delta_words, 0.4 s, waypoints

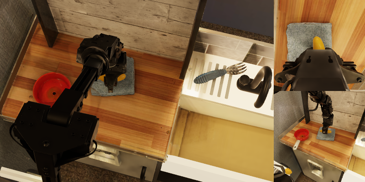R -58 813 345, 0 100 0, 3 0 -100, 22. Camera 999, 0 93 36, 100 0 0

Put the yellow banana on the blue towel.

R right 2 down 26 tipnear 1 cw 1 tipleft 1 close 22
